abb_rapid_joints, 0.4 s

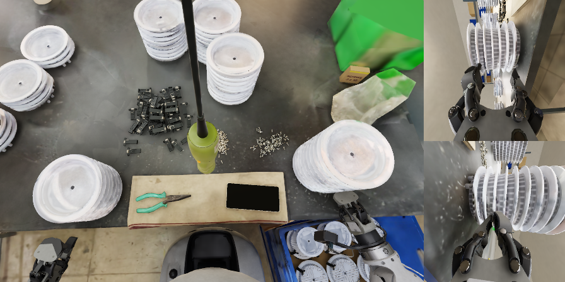R joints -159 -59 138 -130 -127 13 -26, 284 -383 70, 94 32 -12, 11 5 99, 4. L joints 164 -81 -137 -128 127 24 47, 180 400 84, 96 -28 -9, -8 2 -100, 60. Camera 246 -2 693, 32 -1 -95, -3 -100 0
T_ROB_R: MoveAbsJ [-158.8,-59.4,137.9,-130.2,-127.1,13.1,-26.3], vmax, fine, tool0;
T_ROB_R: g_MoveTo 3.7;
T_ROB_L: MoveAbsJ [164.2,-80.5,-136.9,-127.6,126.6,23.6,47.0], vmax, fine, tool0;
T_ROB_L: g_MoveTo 59.5;

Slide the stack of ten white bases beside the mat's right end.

T_ROB_R: MoveAbsJ [-159.5,-68.0,137.6,-132.1,-129.7,13.6,-32.3], vmax, fine, tool0;
T_ROB_R: g_MoveTo 0.0;
T_ROB_L: g_MoveTo 59.7;
